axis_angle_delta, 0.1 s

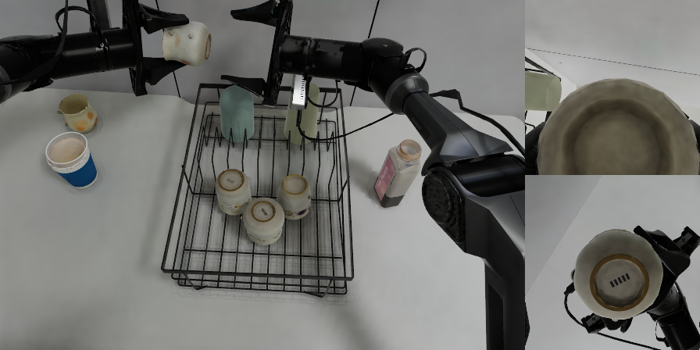R 507 51 274, 18 98 -6, -81 11 -58, 93. L 518 142 275, 53 -82 -22, 20 -13 97, 64. Camera 2 -28 686, 55 4 -84, 7 -100 0

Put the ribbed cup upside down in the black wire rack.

right position: 0.0 0.8 0.4; rotation: 0.93 0.03 0.38 1.1; gripper: 9.4
left position: 0.0 0.0 0.0; rotation: -0.15 0.99 0.02 0.1; gripper: 5.1
